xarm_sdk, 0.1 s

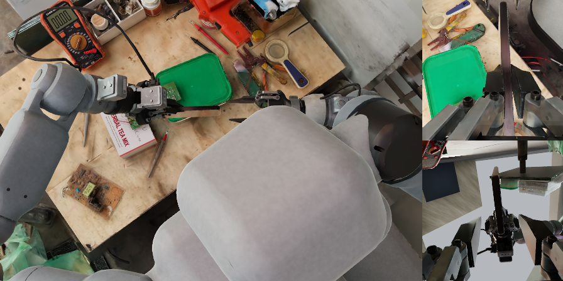R 219 -138 189, 60 80 3, -80 60 6, 41. L 290 -40 223, -40 -58 -71, -82 58 0, 9. Camera 52 57 1368, 12 -9 -99, -61 -79 0
right.set_servo_cartesian([219.4, -137.6, 188.7, 66.2, 86.4, 119.3])
right.set_gripper_position(347)
left.set_servo_cartesian([290.3, -39.6, 222.7, -179.8, -44.8, -125.3])
left.set_gripper_position(72)

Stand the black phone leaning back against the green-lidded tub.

right.set_servo_cartesian([204.1, -161.6, 198.1, 72.3, 83.0, 123.6])
right.set_gripper_position(354)
left.set_servo_cartesian([289.9, -39.5, 222.8, -179.8, -44.8, -125.3])
left.set_gripper_position(0)
